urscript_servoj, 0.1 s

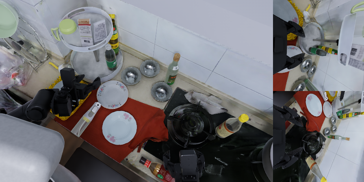R joints 17 -28 -19 -152 19 75 65, 380 -315 153, 65 28 -71, 52 -84 14, 92. L joints 1 33 -20 -133 66 29 72, 476 217 126, 83 21 -52, 31 -94 11, 74. Camera 175 -227 974, 37 22 -90, 52 -86 0
servoj([0.2951, -0.4885, -0.3394, -2.6599, 0.3311, 1.3100, 1.1310]) # right
rq_move(0) # right
servoj([0.0109, 0.5810, -0.3559, -2.3234, 1.1534, 0.5041, 1.2541]) # left
rq_move(51) # left

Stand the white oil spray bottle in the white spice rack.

servoj([0.2757, -0.6089, -0.2862, -2.6449, 0.3353, 1.3175, 1.1573]) # right
servoj([0.2293, 0.7360, -0.1835, -2.4373, 1.2365, 0.4595, 1.0914]) # left
rq_move(39) # left
